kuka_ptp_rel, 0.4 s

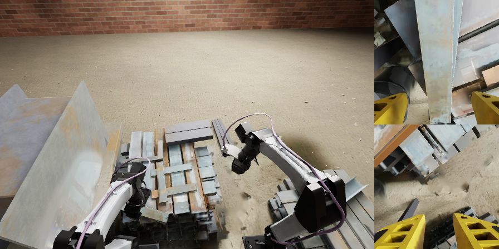R joints 14 88 76 -70 -8 -43, 282 -185 164, 10 18 -98, 85 -53 -1, 28. L joints -10 69 42 -63 1 -81, 169 248 75, 0 -1 -100, 94 -33 0, 64. Camera -110 63 858, 70 -4 -71, -7 -100 -1

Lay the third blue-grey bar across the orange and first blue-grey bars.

R: GRIP(28.1)
L: PTP_REL {A1 -0.65, A2 1.42, A3 -4.47, A4 5.79, A5 -0.16, A6 -1.36}
L: GRIP(64.0)
